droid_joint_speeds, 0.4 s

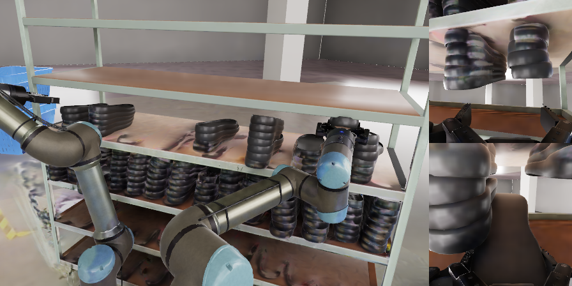R joints -65 -126 -51 6 118 6, 780 129 1059, 59 80 15, -81 59 1, 82. L joints 70 -103 -39 -193 33 160, -171 668 1048, 75 61 -24, -63 78 0, 87. Camera 162 -731 1319, 22 92 -32, 97 -22 3

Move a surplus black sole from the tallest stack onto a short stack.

[0.25, 0.23, -0.40, 0.04, -0.15, -0.08, 0.52, 0.00, 0.00, 0.00, 0.00, 0.00, 0.00, 0.00]
